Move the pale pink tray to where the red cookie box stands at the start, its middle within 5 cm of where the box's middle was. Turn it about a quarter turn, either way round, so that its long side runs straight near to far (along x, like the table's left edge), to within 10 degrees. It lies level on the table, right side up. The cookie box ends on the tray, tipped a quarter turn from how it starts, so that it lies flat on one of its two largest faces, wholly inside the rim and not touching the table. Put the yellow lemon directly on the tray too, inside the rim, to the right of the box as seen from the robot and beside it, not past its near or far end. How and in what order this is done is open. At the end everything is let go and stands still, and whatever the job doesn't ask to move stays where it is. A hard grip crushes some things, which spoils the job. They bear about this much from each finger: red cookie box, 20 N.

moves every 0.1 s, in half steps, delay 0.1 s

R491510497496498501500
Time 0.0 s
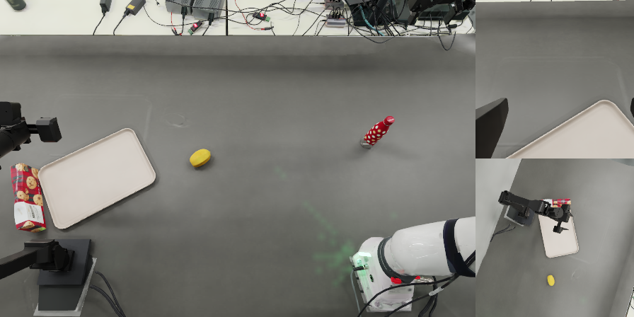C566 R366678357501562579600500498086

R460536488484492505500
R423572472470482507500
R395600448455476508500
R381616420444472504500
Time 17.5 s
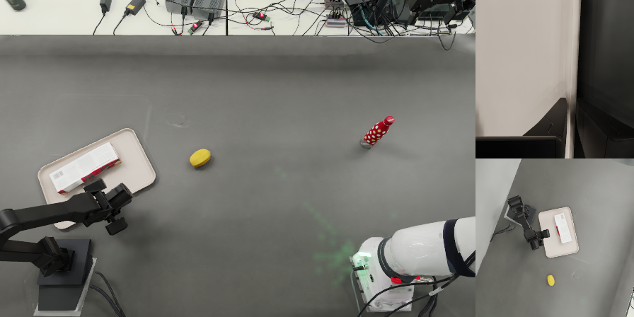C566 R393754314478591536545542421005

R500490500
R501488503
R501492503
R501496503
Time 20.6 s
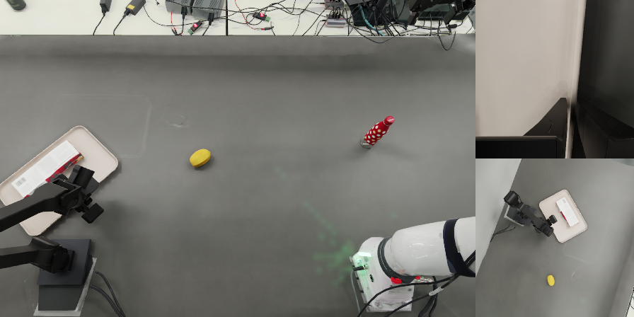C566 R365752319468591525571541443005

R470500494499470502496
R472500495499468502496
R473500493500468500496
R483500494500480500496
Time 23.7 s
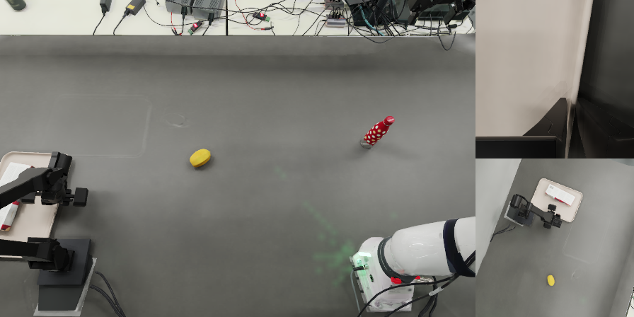C566 R347752316459591498591541504005

R498502499500500500508
R502498501500500500512
R502496501
R504490501500500500511
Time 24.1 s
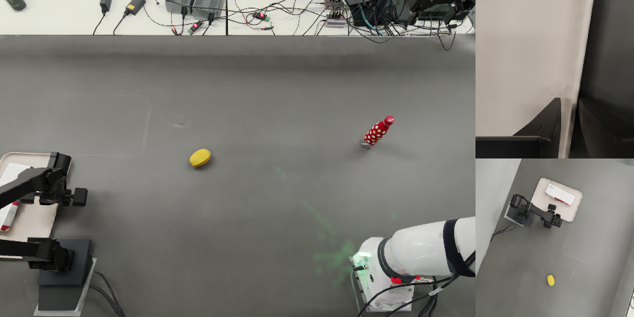C566 R346752315459591497591541504016

R508484503500500500505
R508480503500500500514
R506478502500500500511
R504476501500500500523
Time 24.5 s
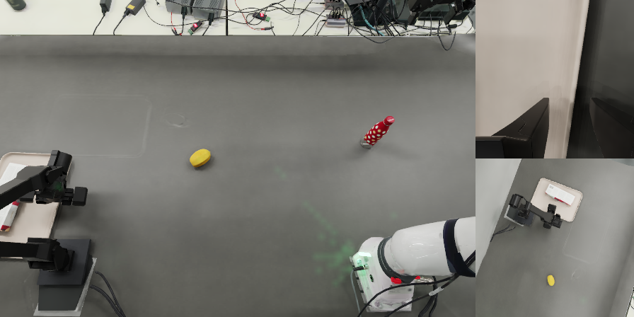C566 R347749316459591497591542503032

R501474503502500501516
R501474503500500500525
R500474500500500500515
R500476500500500500520
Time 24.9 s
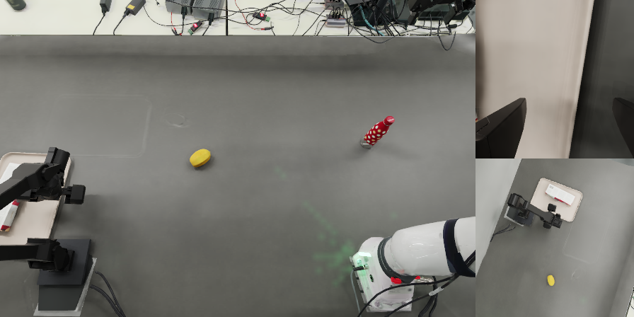C566 R348744316458591497591542504066

R500480500500500500510
R502490501500500500506
hold
hold
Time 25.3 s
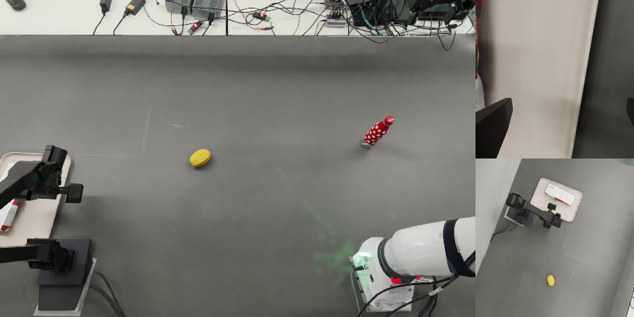C566 R348741316458591497591542504080

hold
R508500513503504499500
R534496549507516492500
R575494597513532486500
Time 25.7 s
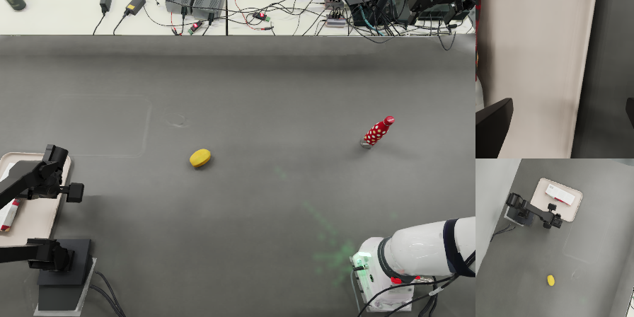C566 R350740319460591500591540501079

R623492635520548479500
R675490650522560472500
R723488645524570468500
R766486624524576466500
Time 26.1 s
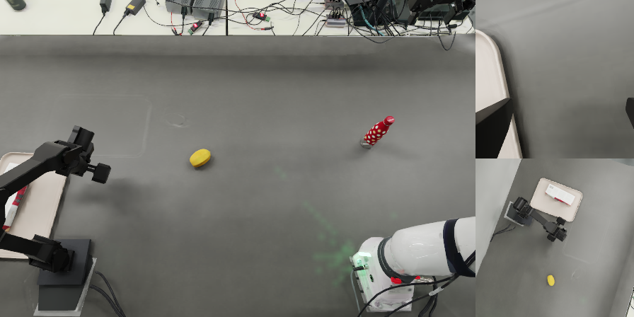C566 R377739344478595523593528474079

R794486586523580463500
R798486542520578465500
R783488500517572468500
R744488471514562471500
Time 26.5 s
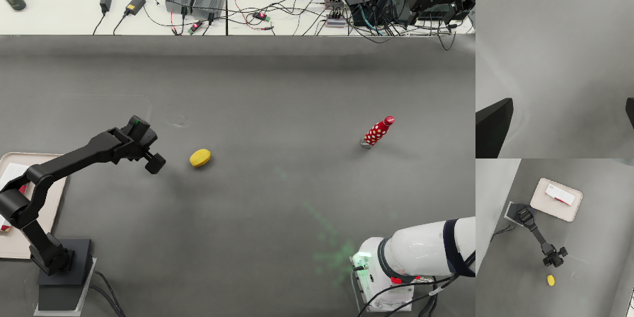C566 R442737357523590538568513428079

R684490461510548478500
R610494469504530487500
R542500487502512494500
R506500500
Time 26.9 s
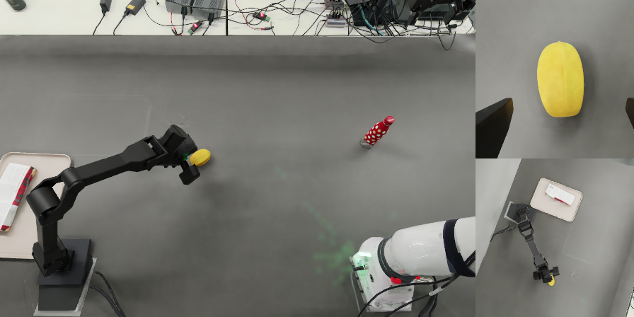C566 R467736351541585534551509414079

hold
hold
hold
R503506503497496503500
R506512508492492504500
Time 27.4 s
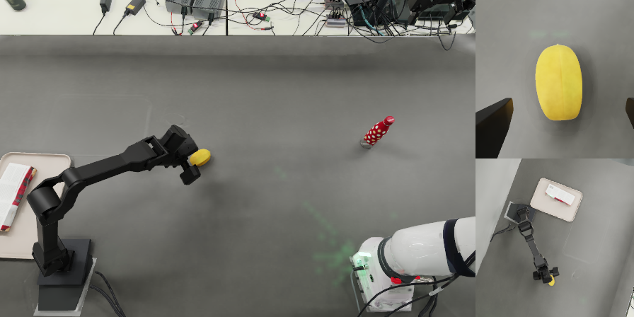C566 R467736352541585534551509414079

R507516511490490505500
R509518510488490504500
R508520509488490504500
R509520510491492503500
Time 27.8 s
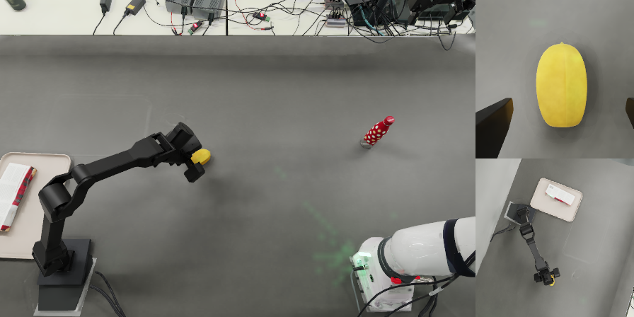C566 R468739354536588530556506417079

R509522510492494504500
R509522510495496503500
R509520510497498501495
R508524507498498499495
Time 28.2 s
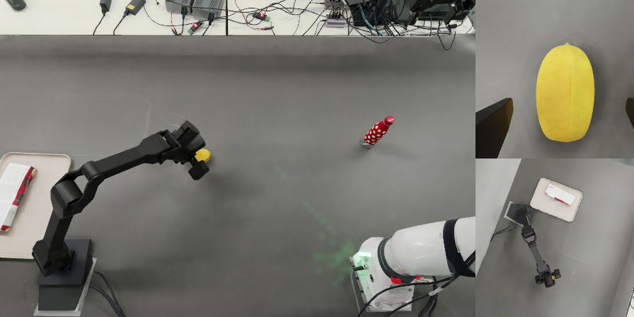C566 R470744356533590528559503419077

R508522507498498499492
R509522505
R505512504
R505512504
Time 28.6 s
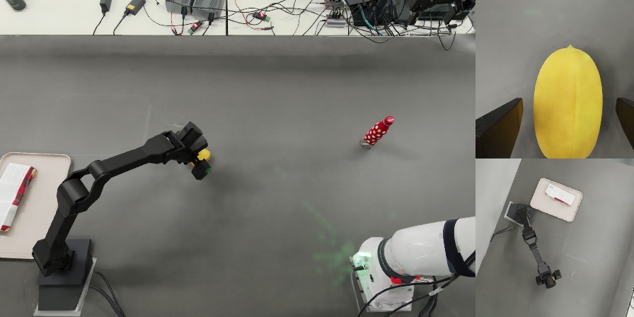C566 R471748357532591527560503420067

R505514504
R506508502501502498495
R501504503500500500495
R500502500500500500492
